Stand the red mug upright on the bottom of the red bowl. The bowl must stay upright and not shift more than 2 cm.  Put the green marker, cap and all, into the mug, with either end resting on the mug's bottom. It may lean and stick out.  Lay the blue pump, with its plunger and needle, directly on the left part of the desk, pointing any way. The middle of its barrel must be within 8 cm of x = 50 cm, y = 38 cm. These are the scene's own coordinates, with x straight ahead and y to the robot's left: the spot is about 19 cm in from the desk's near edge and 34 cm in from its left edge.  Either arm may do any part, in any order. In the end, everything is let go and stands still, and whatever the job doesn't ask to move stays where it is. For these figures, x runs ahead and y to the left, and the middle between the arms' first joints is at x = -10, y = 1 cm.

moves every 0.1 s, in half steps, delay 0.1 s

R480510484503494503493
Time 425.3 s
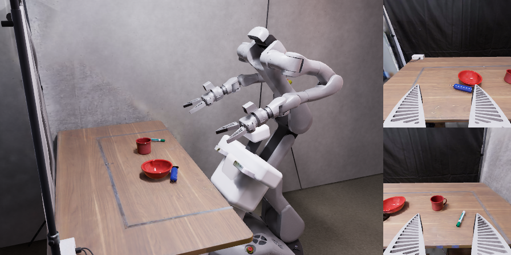C520 R492661768413539472469500595119e648607800 L535657643412536469467501594119e689602696

R460518469509488505493
R429532444517476506480
R407540428523470508485
R391540418527464508477
R389540413530462505486
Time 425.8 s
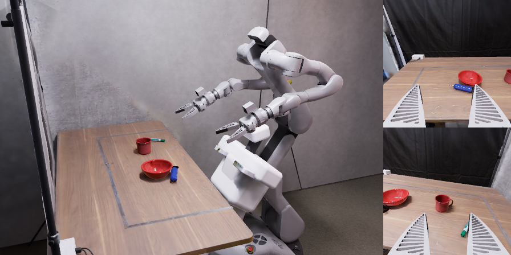C520 R479669757417541462454487588091e631627807 L535657643412536469467501594119e689602696

R386538416532464501476
R384538416530466498485
R385532424528472493478
R386528433525476490487
R405516451518486492486
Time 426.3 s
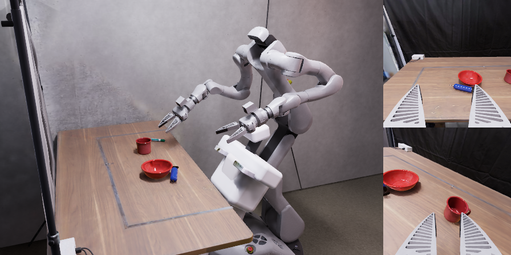C520 R455683736433556451429472565052e586648814 L535657643412536469467501594119e689602696

R425506467513492494495
R461500484508496496500
R482494498
hold
hold
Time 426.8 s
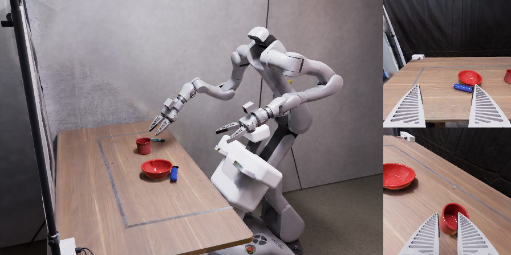C520 R443684730438562452425470558042e563649810 L535657643412536469467501594119e689602696

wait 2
R485512488
R470522476501502498500
R456528469
R451532470
R460540475
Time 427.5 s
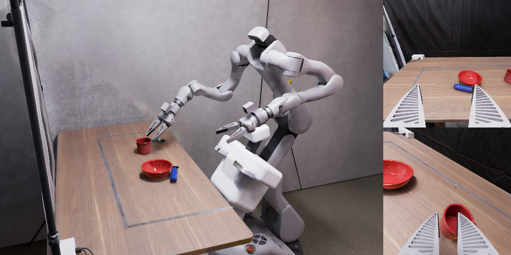C520 R439691725439564453424471558042e559650806 L535657643412536469467501594119e689602696

R469544480
R478540486
R481532489
R486520491
R488512491
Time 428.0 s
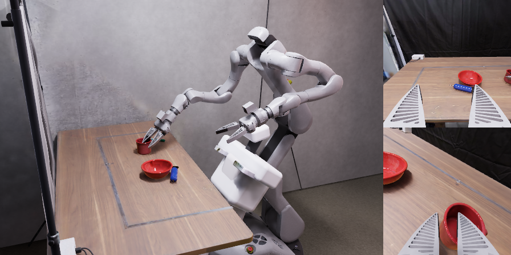C520 R433701722439564453424471559042e557651801 L535657643412536469467501594119e689602696

R491504495500500500460
R494498498500500500460
R496496499499500502477
R498498499499500502484
R498498499500500500484
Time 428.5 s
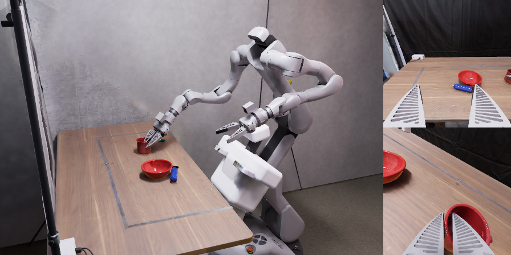C520 R432703721439564453424471559017e556651800 L535657643412536469467501594119e689602696

R498498499502500501484
hold
hold
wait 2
R505474487
R510452472
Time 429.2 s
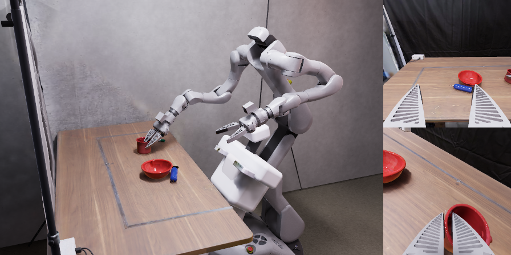C520 R432702721439564454424470558017e556651800 L535657643412536469467501594119e689602696

R522428438497496501490
R532418412497492501490
R543432386500486500490
R547448375500484500490
R549466369497480501490
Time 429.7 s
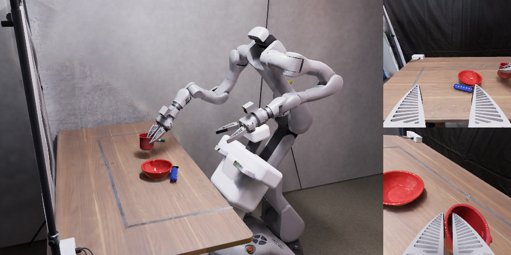C520 R441688701443565450420470553017e551650793 L535657643412536469467501594119e689602696

R548476366497478501490
R550488367499478502490
R549488365499478502490
R547490370497478501490
R544488373497478501490
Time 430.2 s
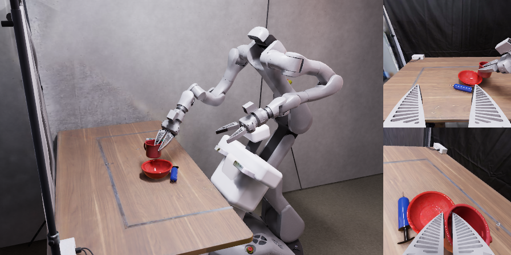C520 R455686668453564440412471537017e545648780 L535657643412536469467501594119e689602696

R536490400497482501490
R525488426497488501490
R511494464500494500490
R504496484
hold
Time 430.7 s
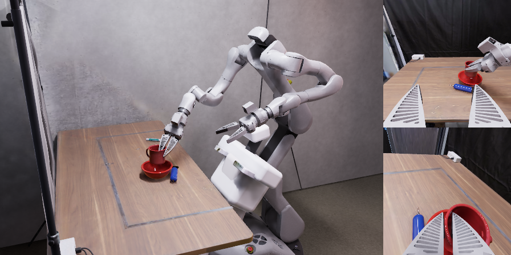C520 R462684650460564434408471527017e542646770 L535657643412536469467501594119e689602696

hold
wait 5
R502520501
R504540499
R506560502
R506566502
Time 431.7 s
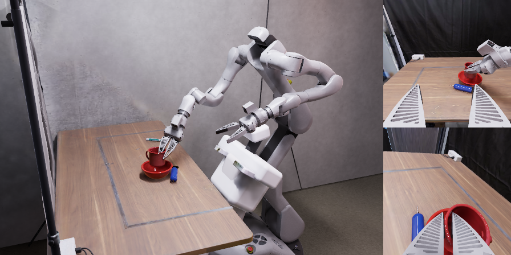C520 R462689650460564434408470527017e543646770 L535657643412536469467501594119e689602696

R504558501
R504546499
R502532501
R504524501
R502512501500500500516
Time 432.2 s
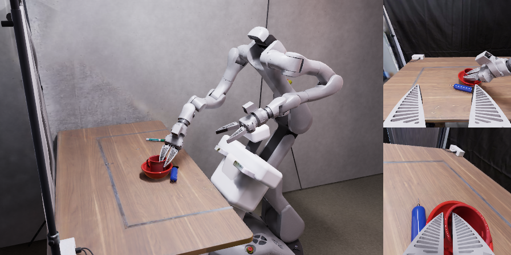C520 R462700650460564434408471527017e547648771 L535657643412536469467501594119e689602696

R503506499500500500516
R503502499500500500515
hold
hold
hold
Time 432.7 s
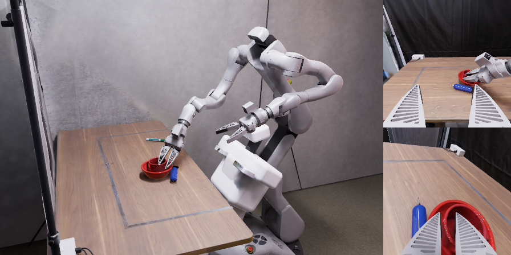C520 R462701650460564434408471527031e547648772 L535657643412536469467501594119e689602696

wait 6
R500472500
R500444500
R496414524494498511500
R491398548491496520500
R498446599500494534500
R500490636510494544500
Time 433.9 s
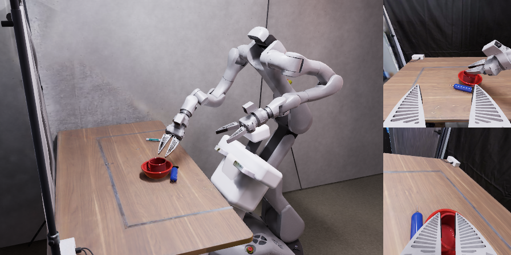C520 R462683655455557431411462526031e547648781 L535657643412536469467501594119e689602696

R507522651521490548506
R511530653532488548506
R510532650543486545505
R507530645550486544500
R500526640553486541500
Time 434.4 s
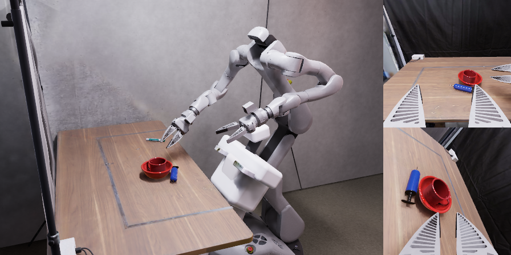C520 R463685690439550438434425504036e554644816 L535657643412536469467501594119e689602696

R497526637557486536500
R495520632561486531505
R489510626562488529505
R484506620561490526500
R488508617561490524500
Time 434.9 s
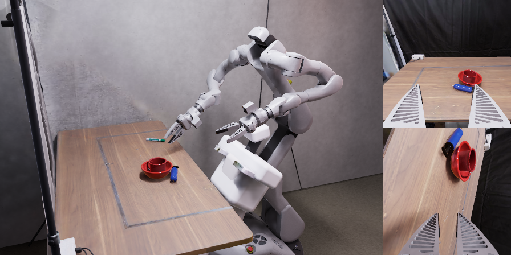C520 R465691721431559457461420454041e550630835 L535657643412536469467501594119e689602696

R490508616563490521500
R495512613565490515500
R495512613565492513505
R497514614566492511505
R498516612565492509505
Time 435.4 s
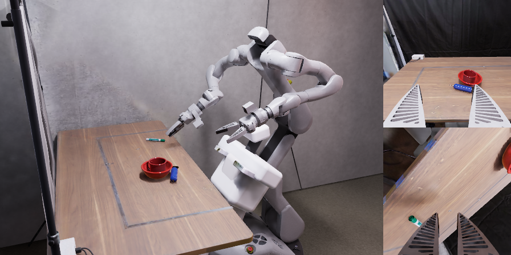C520 R464694749424564486477453415043e550623840 L535657643412536469467501594119e689602696

R497514609564492506500
R497510586548492502500
R524536575541496493500e654588475
R541548545525500490500e623576470
R543548535513504488500e580544480
